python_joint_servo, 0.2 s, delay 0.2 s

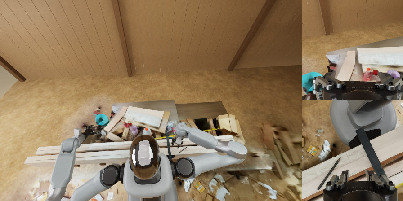R joints -150 -10 107 132 -4 14 -81, 233 -247 259, -13 7 -99, 42 91 1, 41. L joints 130 -28 -104 -113 -66 35 30, 417 457 410, 75 -29 -59, -35 -94 1, 101. Camera -109 -35 1417, 62 -1 -78, -6 -100 -3
right.servo_j([-2.615, -0.183, 1.868, 2.303, -0.067, 0.240, -1.410])
right.gripper.move(0.041)
left.servo_j([2.275, -0.492, -1.819, -1.973, -1.148, 0.617, 0.526])
left.gripper.move(0.101)

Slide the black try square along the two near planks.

right.servo_j([-2.514, -0.327, 1.757, 2.304, -0.107, 0.298, -1.378])
right.gripper.move(0.042)
